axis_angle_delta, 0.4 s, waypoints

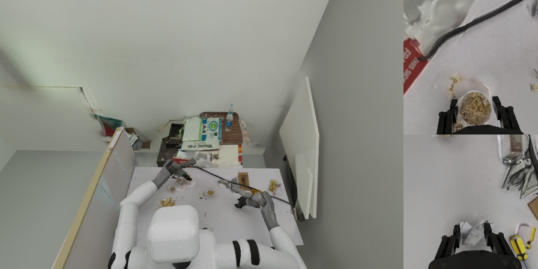R 355 -340 60, 31 34 -89, 77 -63 3, 37. L 565 0 93, 25 -33 -91, -81 -59 -1, 56. Camera -101 -68 1325, 66 -4 -75, -7 -100 -1

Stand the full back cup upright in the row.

right position: 3.1 -7.6 -0.1; rotation: 0.10 -0.20 -0.97 28.1; gripper: 2.0
left position: -9.8 -6.1 -0.6; rotation: -0.05 0.00 -1.00 10.4; gripper: 4.6
